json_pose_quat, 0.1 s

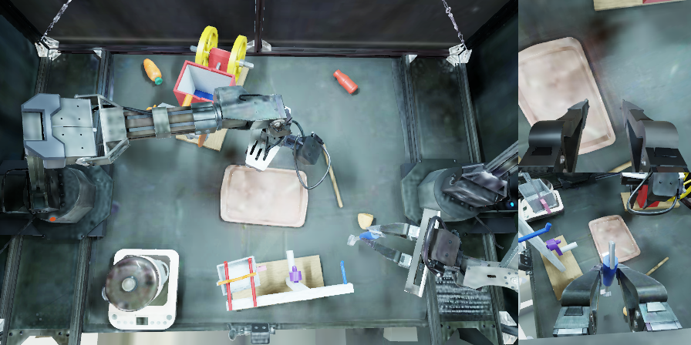R -102 -205 217, 32 81 -50, 93 -37 1, 15. L 104 0 110, -4 3 -100, 92 -40 -5, 33. Camera -122 33 850, 22 -4 -97, -1 -100 4
{"right": {"position": [-0.102, -0.205, 0.217], "rotation": [0.279, -0.714, -0.488, -0.417], "gripper": 0.015}, "left": {"position": [0.104, 0.000, 0.110], "rotation": [0.023, -0.836, -0.549, 0.007], "gripper": 0.033}}

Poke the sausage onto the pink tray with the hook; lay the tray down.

{"right": {"gripper": 0.000}, "left": {"position": [0.086, -0.013, 0.089], "rotation": [0.010, -0.785, -0.619, 0.001], "gripper": 0.034}}
